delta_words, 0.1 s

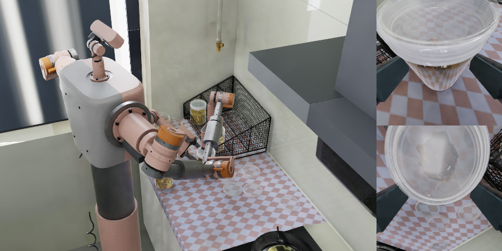R 106 1221 1566, 1 100 0, 49 -1 87, 76. L 54 1263 1592, 75 58 -33, -40 0 -92, 77. Camera 1354, 0 56 83, 100 0 0

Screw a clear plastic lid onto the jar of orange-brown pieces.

R left 4 down 1 near 4 cw 10 close 6 L right 0 tipaway 0 close 7
